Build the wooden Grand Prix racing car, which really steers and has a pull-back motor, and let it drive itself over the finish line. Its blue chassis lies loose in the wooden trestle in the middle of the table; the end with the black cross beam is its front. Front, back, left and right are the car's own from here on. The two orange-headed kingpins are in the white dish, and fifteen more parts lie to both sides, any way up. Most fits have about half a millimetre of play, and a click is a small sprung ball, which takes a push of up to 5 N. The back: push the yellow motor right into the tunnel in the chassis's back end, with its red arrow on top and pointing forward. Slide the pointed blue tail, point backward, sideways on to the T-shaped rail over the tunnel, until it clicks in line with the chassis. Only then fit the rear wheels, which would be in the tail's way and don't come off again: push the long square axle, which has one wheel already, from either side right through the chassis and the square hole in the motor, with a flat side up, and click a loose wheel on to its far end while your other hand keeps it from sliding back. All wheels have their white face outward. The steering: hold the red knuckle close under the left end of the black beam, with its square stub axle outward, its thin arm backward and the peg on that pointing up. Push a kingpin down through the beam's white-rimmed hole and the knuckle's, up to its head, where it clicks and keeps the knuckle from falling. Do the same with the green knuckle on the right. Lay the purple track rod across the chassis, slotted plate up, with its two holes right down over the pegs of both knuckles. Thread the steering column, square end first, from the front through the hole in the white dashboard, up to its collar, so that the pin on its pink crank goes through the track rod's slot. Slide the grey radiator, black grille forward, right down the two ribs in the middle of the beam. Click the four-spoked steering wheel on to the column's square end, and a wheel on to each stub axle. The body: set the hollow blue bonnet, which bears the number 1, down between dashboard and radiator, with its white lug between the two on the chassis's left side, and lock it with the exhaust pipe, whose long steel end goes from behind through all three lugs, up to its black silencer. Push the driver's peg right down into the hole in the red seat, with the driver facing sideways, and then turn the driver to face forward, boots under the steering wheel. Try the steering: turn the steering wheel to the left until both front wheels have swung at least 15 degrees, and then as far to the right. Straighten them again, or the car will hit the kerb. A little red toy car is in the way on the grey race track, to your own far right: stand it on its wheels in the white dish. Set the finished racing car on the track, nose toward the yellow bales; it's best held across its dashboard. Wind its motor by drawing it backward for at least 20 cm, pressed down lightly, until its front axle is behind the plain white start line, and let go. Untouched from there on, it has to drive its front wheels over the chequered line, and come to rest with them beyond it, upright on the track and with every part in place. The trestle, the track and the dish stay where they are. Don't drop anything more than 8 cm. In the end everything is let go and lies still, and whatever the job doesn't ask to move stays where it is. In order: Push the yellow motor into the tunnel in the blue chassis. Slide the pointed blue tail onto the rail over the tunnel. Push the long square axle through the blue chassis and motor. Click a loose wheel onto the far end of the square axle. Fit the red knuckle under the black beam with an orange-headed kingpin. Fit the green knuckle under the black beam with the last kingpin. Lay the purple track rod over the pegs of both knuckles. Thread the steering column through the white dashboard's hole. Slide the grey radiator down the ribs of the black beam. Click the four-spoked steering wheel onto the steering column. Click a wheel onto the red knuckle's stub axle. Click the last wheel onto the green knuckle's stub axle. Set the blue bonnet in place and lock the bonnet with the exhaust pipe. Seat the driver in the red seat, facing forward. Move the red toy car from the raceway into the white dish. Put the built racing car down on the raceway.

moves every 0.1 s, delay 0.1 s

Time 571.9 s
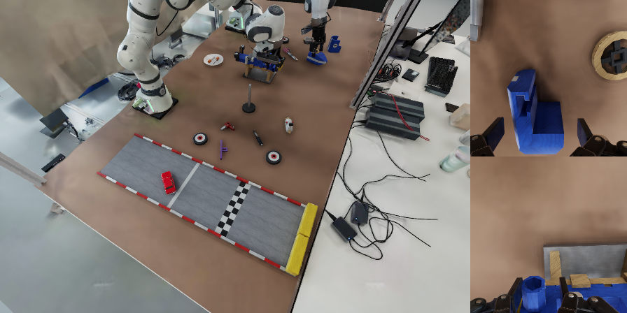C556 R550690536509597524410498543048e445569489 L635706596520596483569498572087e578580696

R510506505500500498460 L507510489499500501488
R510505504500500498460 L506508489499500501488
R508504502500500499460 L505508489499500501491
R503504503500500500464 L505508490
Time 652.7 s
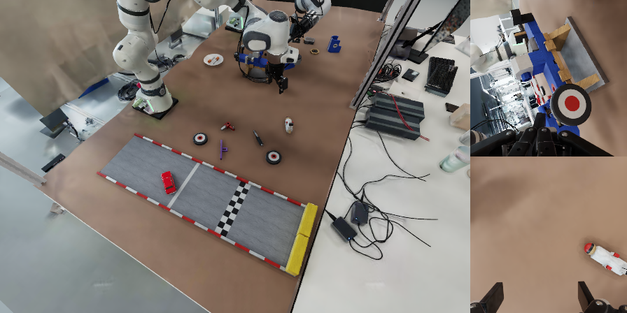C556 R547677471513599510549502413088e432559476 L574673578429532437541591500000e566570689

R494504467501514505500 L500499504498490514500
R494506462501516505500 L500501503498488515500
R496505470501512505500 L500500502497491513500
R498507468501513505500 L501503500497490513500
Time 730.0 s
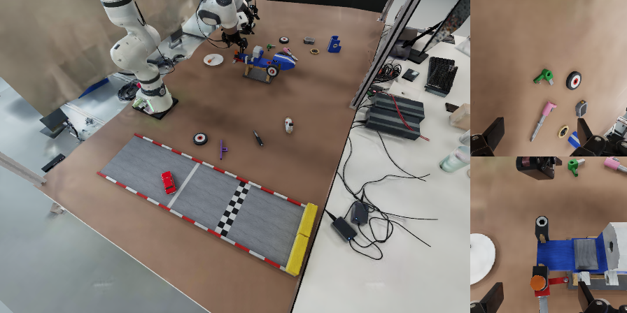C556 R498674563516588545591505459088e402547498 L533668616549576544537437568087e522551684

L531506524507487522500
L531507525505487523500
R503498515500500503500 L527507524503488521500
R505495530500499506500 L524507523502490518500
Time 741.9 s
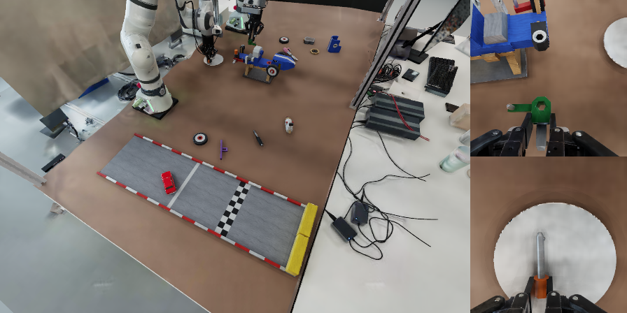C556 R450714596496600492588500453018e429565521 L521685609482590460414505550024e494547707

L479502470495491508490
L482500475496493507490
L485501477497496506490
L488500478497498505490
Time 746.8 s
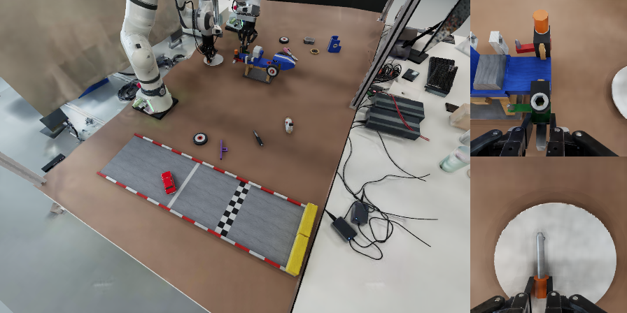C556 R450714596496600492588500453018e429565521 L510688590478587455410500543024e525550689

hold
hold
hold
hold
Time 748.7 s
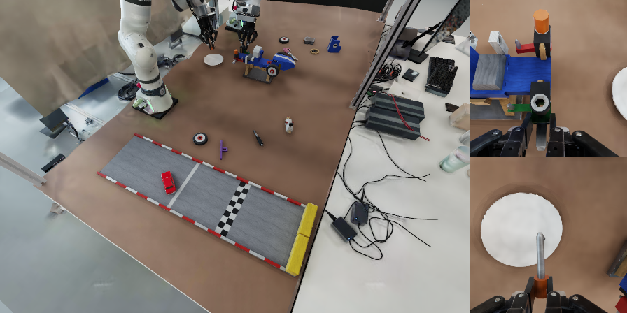C556 R459688593529588463595469499018e417559522 L510688590478587455410500543024e526550689

R532479499480480489490
R532479499480481489490
R532479500480481488490
R533479500480481488490
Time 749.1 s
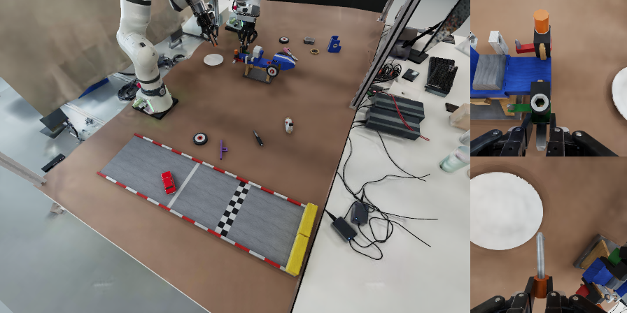C556 R466682591546577456589460524018e415560525 L510688590478587455410500543024e526550689

R533478501480481488490
R533478501481481489490
R533478501481481489490
R533478500481481488490
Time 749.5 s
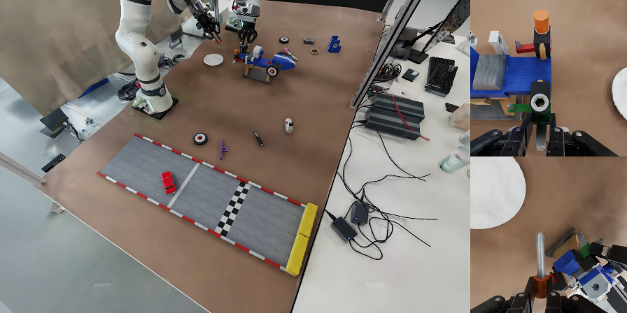C556 R473676591563564455577457547018e414560527 L510688590478587455410500543024e526550689

R532478498480481488490
R531479496480481488490
R530478496480481487490
R530477496481480487490
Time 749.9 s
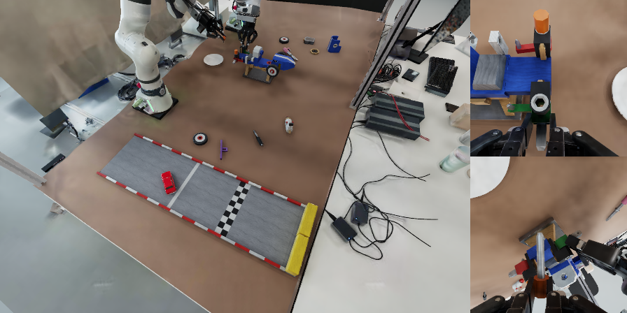C556 R481671590577549459562460568018e413561527 L510688590478587455410500543024e526550689

R530476496481480487490
R529474496481480487490
R529472495481480487490
R528472495481480487490
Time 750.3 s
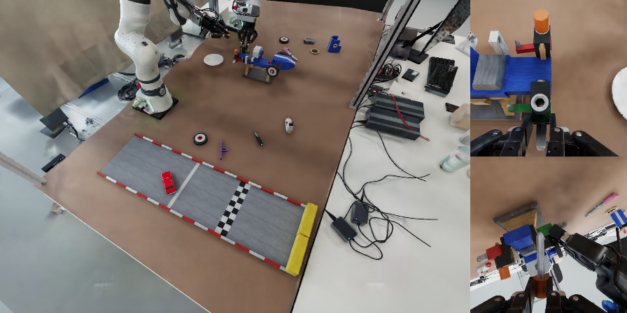C556 R489666589589534468543467584018e413560526 L510688590478587455410500543024e526550689

R528472496481480487490
R528474496482480487490
R528475497482480487490
R528478497482480488490
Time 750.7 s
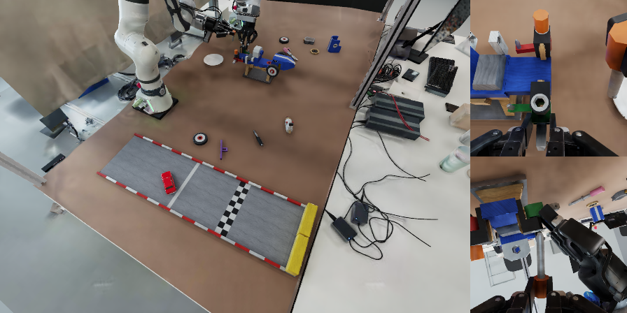C556 R497661588597518482522479595018e412558524 L510688590478587455410500543024e526550689

R528481497482480488490
R529489497483481490490
R527495498486483491490
R524500499488486493490
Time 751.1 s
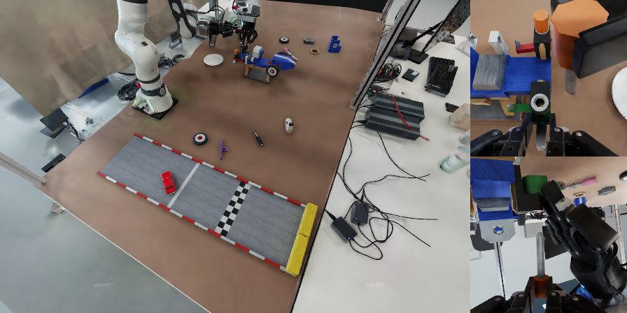C556 R505658586600504498503493600018e413557522 L510688590478587455410500543024e526550689

R517500502492490496490
R511504505495493498490
R507507508497495499490
R505509509498496499490
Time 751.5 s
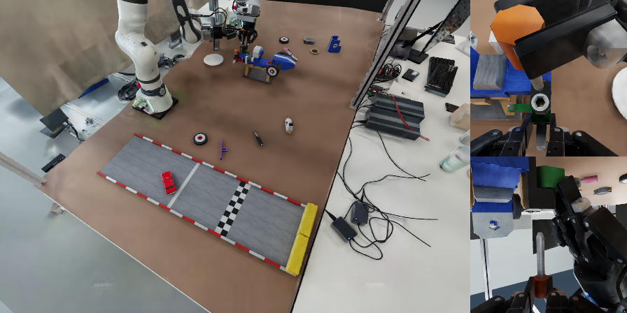C556 R508658584600501504496500600018e414558521 L510688590478587455410500543024e526550689

R506511508498497499490
R506512507498497499490
R507511507499498498490
R507509507499498498490
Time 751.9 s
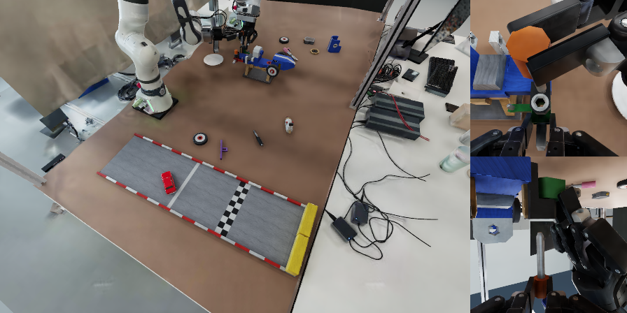C556 R507662584600502505495502600018e415558522 L510688590478587455410500543024e526550689

R508505508500498498490
R508501508501498497490
R508499508501498497490
R508498508501498497490
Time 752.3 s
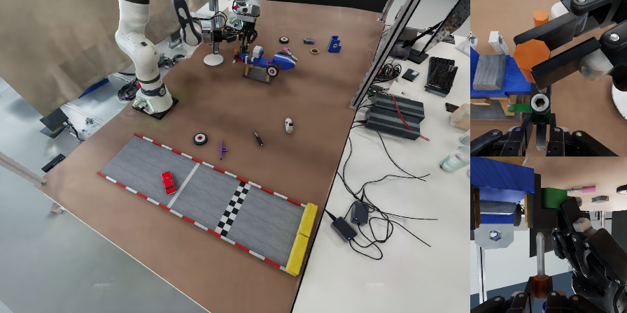C556 R507663584600503506494502600018e416559523 L510688590478587455410500543024e526550689

R508499508501499497490
R507500507
R506501506
R504501504
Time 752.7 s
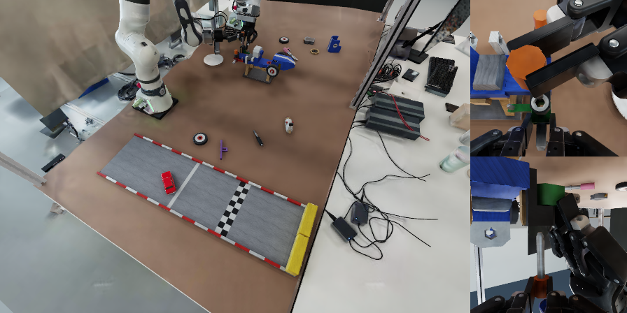C556 R509663586600500507493502600018e417560524 L510688590478587455410500543024e526550689

R502501502
hold
hold
R499498499
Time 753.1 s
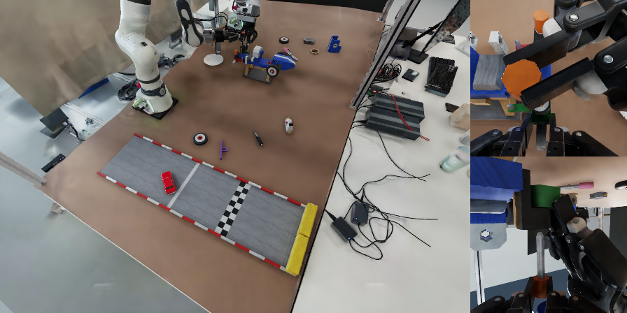C556 R510663587600500507493502600018e418561524 L510688590478587455410500543024e526550689

R498498499
R498498499
R498498499
R498498499
R498498499
R499498499
R499498499
R498498499
R498498499
R498499499
R498500499
R498501499
R498501499
hold
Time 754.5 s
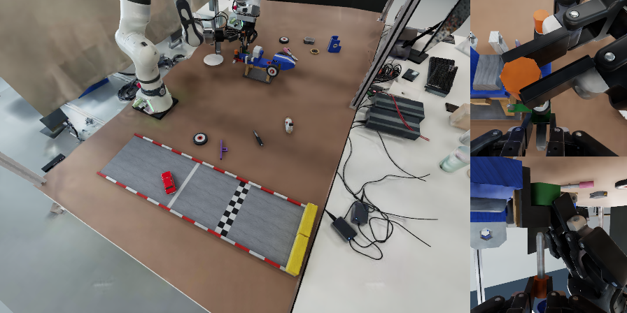C556 R509663586600500507493502600018e418561524 L510688590478587455410500543024e526550689

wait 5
R500501500500500499490
R501502500501500498490
R501503500501500496490
R501504500501500495490
R501506501501499494490
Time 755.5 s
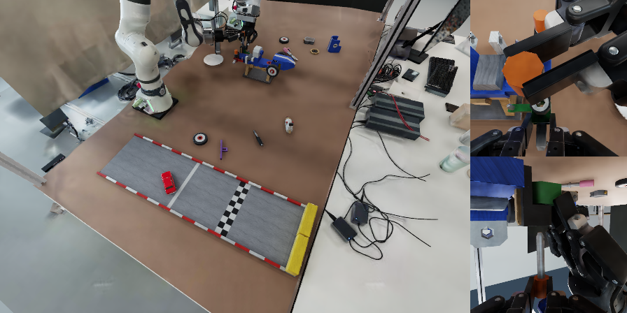C556 R509662586600498507493501600018e418561525 L510688590478587455410500543024e526550689

R501509501501499494490
R502508502501499496490
R503507503501499497490
R504505504
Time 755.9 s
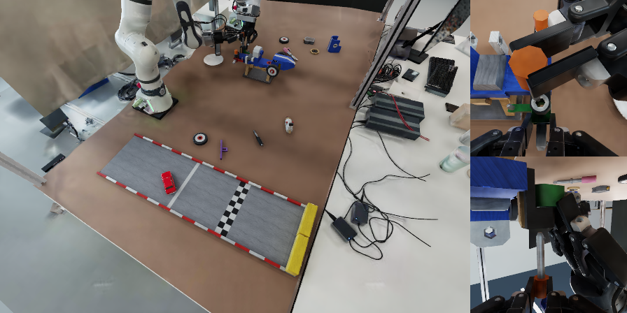C556 R508663585600495506494501600018e419562526 L510688590478587455410500543024e526550689

R505504505
R505504505
R505504505
R504504504
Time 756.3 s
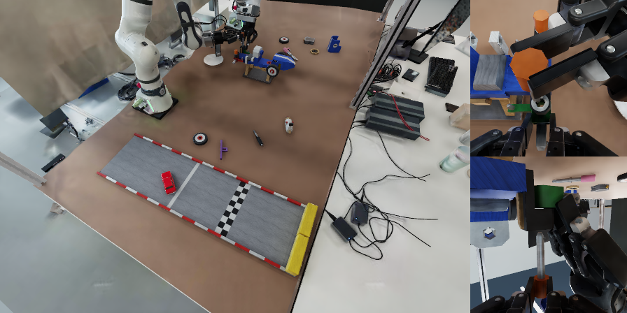C556 R508664585600493507493501600018e419563527 L510688590478587455410500543024e526550689

R503502503
R502501502
hold
hold
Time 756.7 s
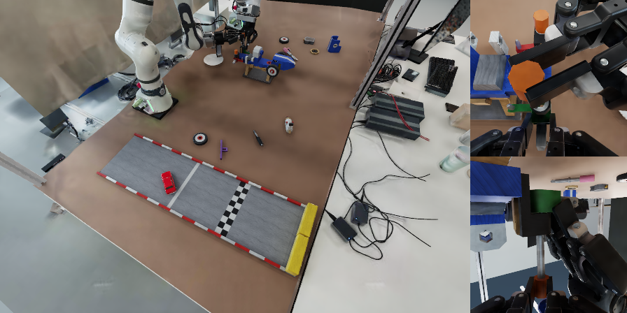C556 R509664586599493507493500600018e420564528 L510688590478587455410500543024e526550689

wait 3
R499501499
R499503499
R499506499
R499509499
R499510499
R499513499
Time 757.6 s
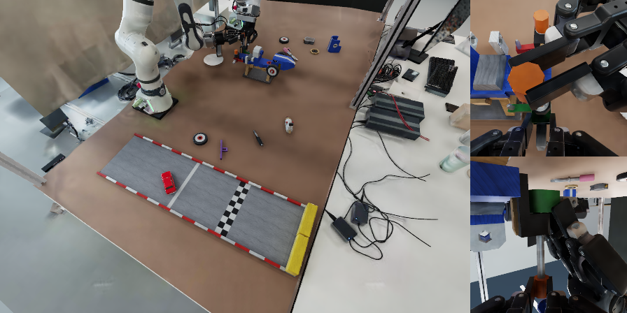C556 R509664586599492507493500600018e420565528 L510688590478587455410500543024e526550689

R499516499499500502490
R499518499
R500520499
R500523499499500503490
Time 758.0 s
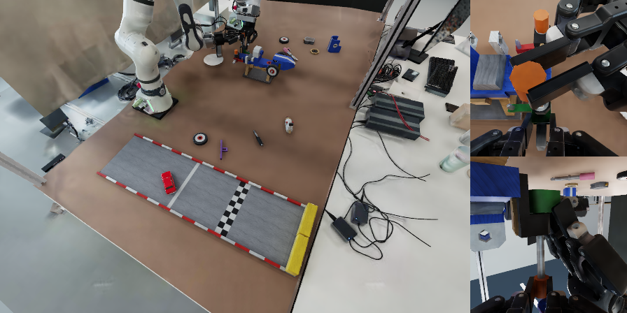C556 R509664586599491507493501600018e421565529 L510688590478587455410500543024e526550689

R500525499499500503490
R500528499499500504490
R500531498500500505490
R501532498500500505490
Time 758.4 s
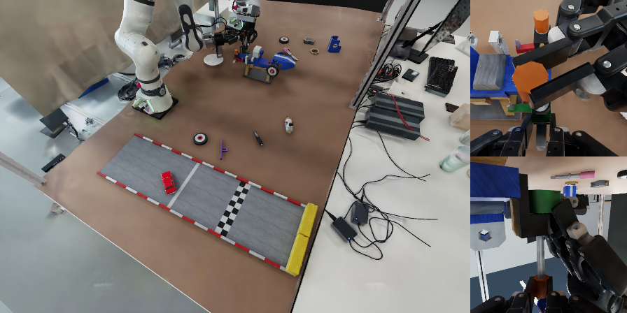C556 R509665587599489507493501600018e421566530 L510688590478587455410500543024e526550689

R500534497499500506490
R500537497499500506490
R500538496499500506490
R499541495499500507490 L500498497
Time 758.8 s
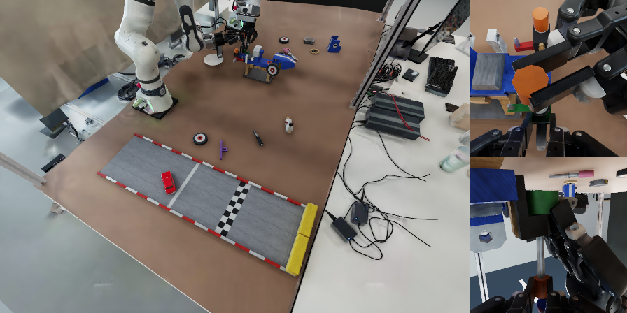C556 R509665587599488508492501600018e422567531 L510689591478587455410500543024e526550689

R500500500500500500490 L500500500
hold
hold
R500503500
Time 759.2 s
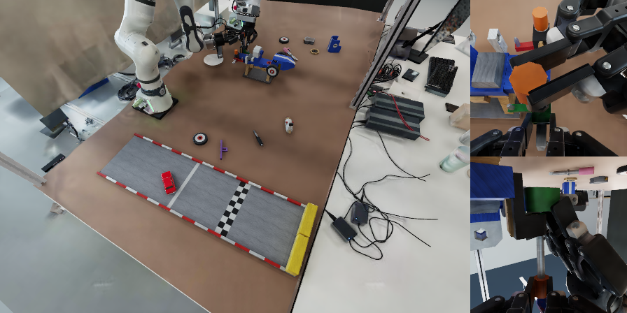C556 R509664587599486508492501600018e422567531 L510689591478587455410499543024e526550689

R500503500
R500503500
R500503500
R500503500
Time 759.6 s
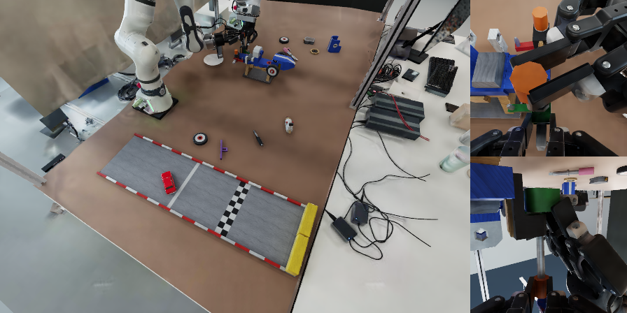C556 R509664588599486508492501600018e422567531 L510689591478587455410500543024e526550689

R500503500
R500503500
R500503500 L500500497
R500503500 L500499496
R499501500 L501499496
R499499500 L500500497
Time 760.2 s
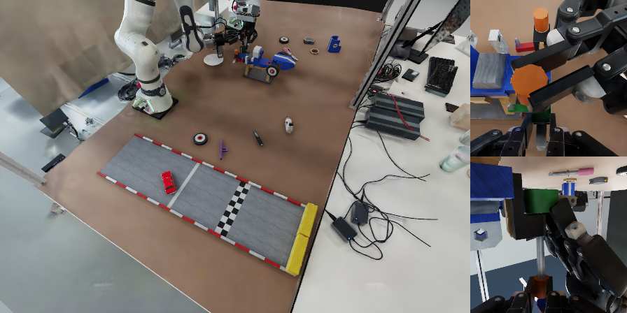C556 R509664588599487508492501600018e422567531 L510688590478587455410500543024e526550689

R499498499500500502490 L500501498
R499498498499500504490
R498497497499500506490
R498497496499501507490
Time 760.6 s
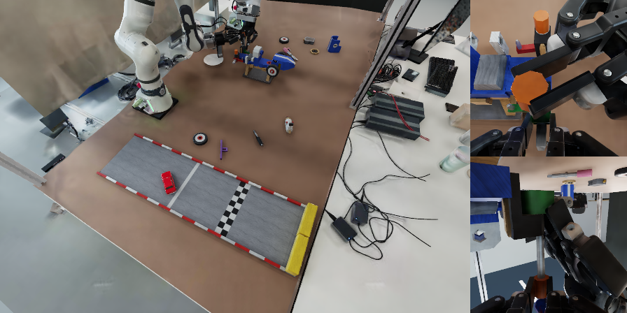C556 R510664588599490508492500600018e421566530 L510688590478587455410500543024e526550689

R497496494499501508490
R496495492498501507490
R496493490498502506490
R496491488498502506490
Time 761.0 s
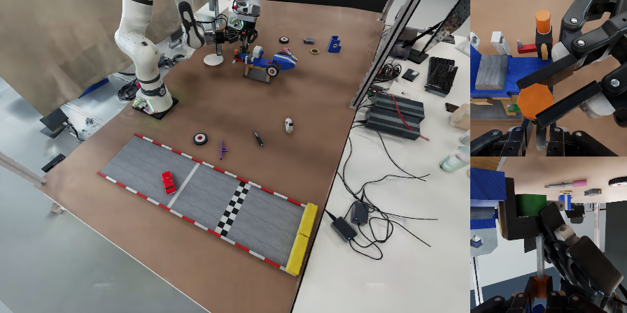C556 R510665590600499509491499600018e419563527 L511688590478587455410500543024e526550689

R496491488498502504490
R496491488498502502490
R496492488498502500490
R496493488498502499490
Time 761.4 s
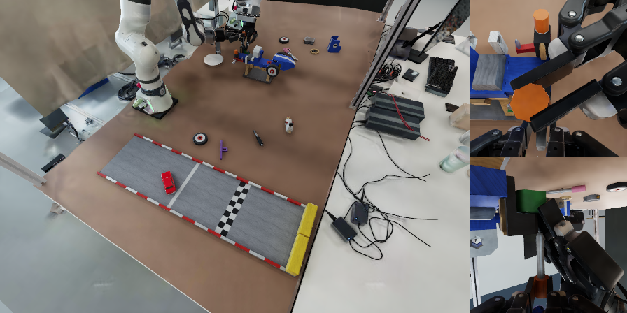C556 R510665589600503509491498600018e418561525 L510689590478587455410499543024e526550689

R497494488498502499490
R497494489498502499490
R498494490498502499490
R499494494
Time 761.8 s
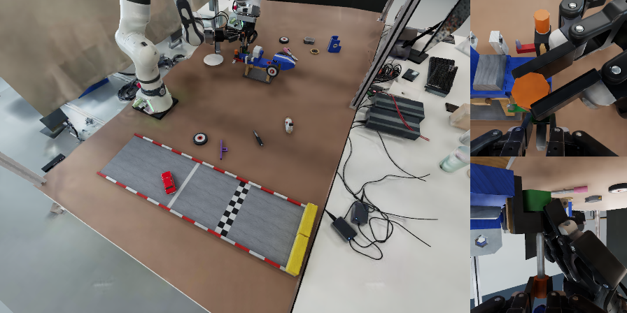C556 R509665587600504508492499600018e417560524 L510688590478587455410500543024e526550689

R499494498
R500495500
R500496501
R501498501
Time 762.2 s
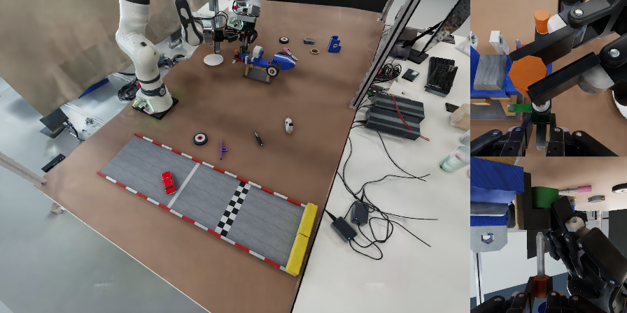C556 R509663586600503508492500600018e417559523 L510688590478587455410500543024e526550689

hold
hold
hold
R500501502
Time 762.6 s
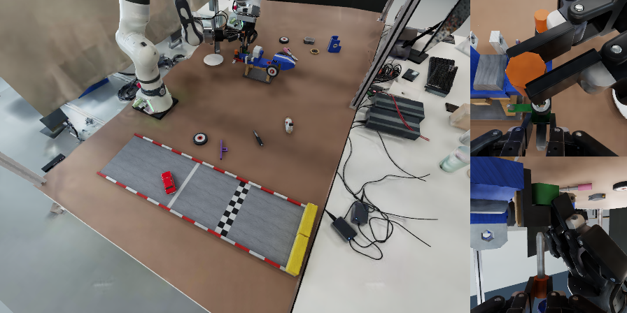C556 R509663586600502507493500600018e417560523 L510688590478587455410500543024e526550689

R500501502
R500501502
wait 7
R501503501501500499490
R501505501501501498490
R501507501
R501508502
R501507502
R501504501
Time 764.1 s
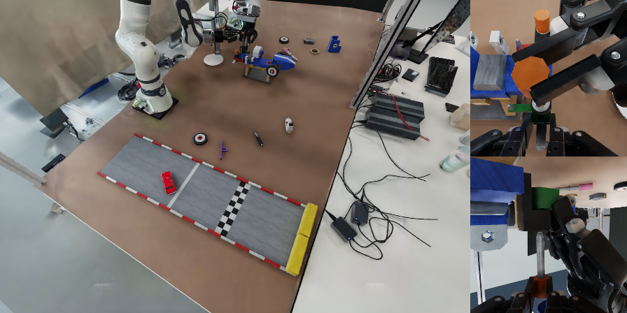C556 R508664586600501507493501600018e418561524 L510688590478587455410500543024e526550689

R502502501
hold
hold
hold
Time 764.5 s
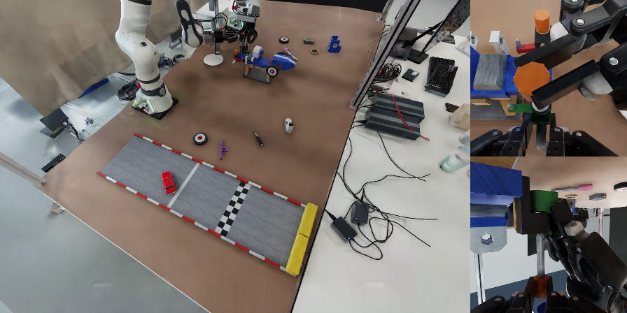C556 R509665587600501507493500600018e418561525 L510688590478587455410500543024e526550689

hold
hold
hold
hold
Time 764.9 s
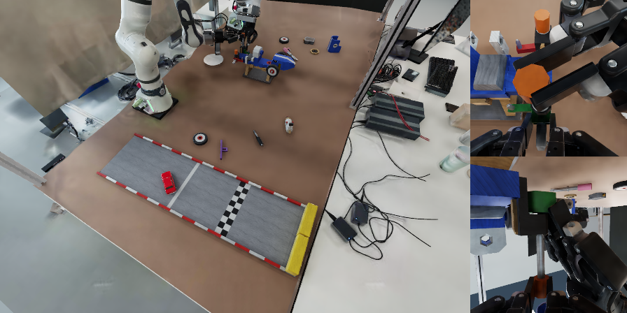C556 R509665587600501507493499600018e419562525 L510688590478587455410500543024e526550689

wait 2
R500499499500500498490
R500499499500499497490
R499499500500499496490
R499499501500499496490
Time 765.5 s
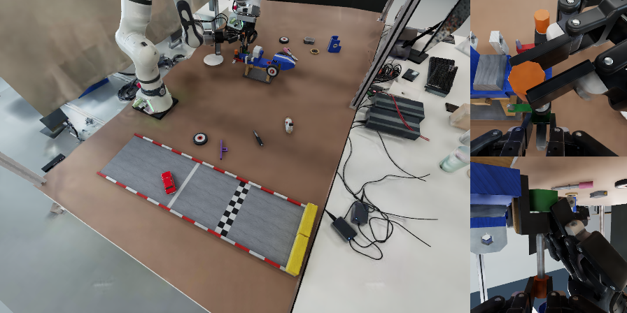C556 R509664586600499506494499600018e419562526 L510688590478587455410500543024e526550689

R499498502500498496490
R500498502500498496490
R501500502500498497490
R501502503500498498490
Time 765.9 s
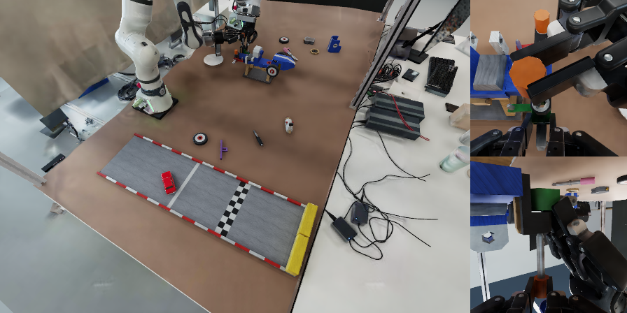C556 R509664586600495506494499600018e419563527 L510688590478587455410500543024e526550689

R500502503
R500501504
R501501504
R501501503
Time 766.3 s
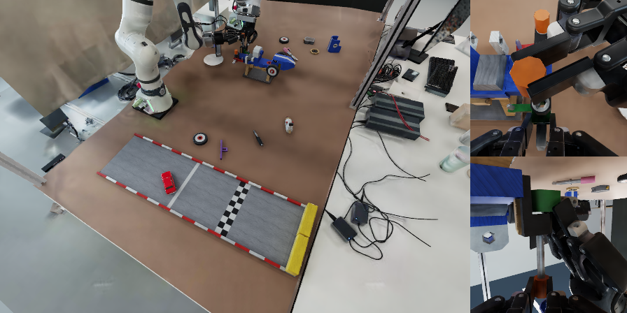C556 R509665586600494506494499600018e420564527 L510688590478587455410500543024e526550689

R501500503
R501500503
R501500503
hold
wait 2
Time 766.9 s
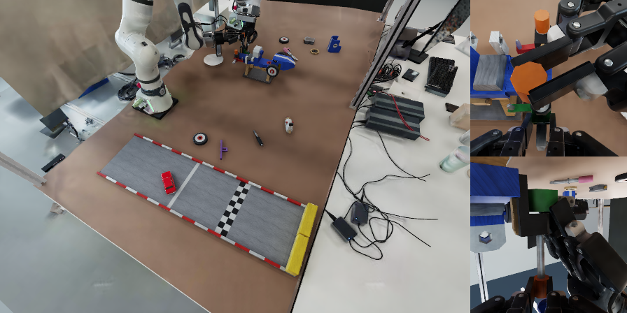C556 R509664587600494507493499600018e420564527 L510688590478587455410500543024e526550689

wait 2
R499501499500500502490
R499501499500500503490
R499501499500500505490
R499502499500500506490
R499502499500500508490
R498502499500500509490
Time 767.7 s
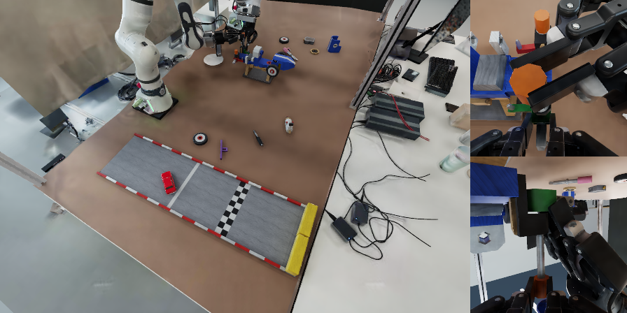C556 R509664587600495508492499600018e420563527 L510688590478587455410500543024e526550689

R497502498500501508490
R496502497499501506490
R496502497499501505490
R496502497498501504490
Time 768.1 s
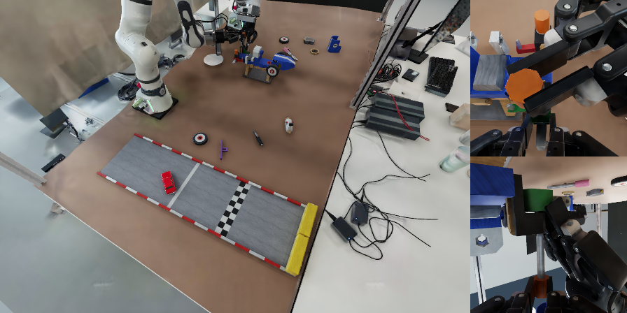C556 R510664587600499508492497600018e419562525 L510688590478587455410500543024e526550689

R496502497498501504490
R496502497498501504490
R496502496499501503490
R497502496
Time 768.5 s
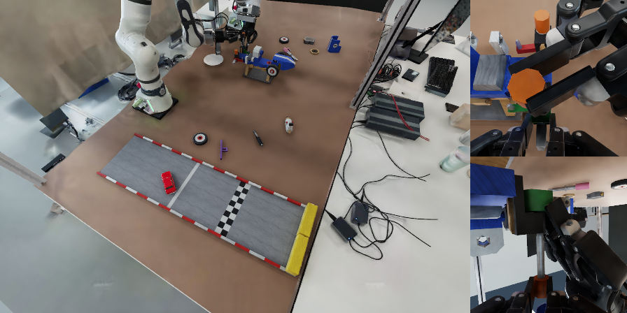C556 R509665587600502507493498600018e418561525 L510688590478587455410500543024e526550689

R498502496
R499501497
hold
R500498501
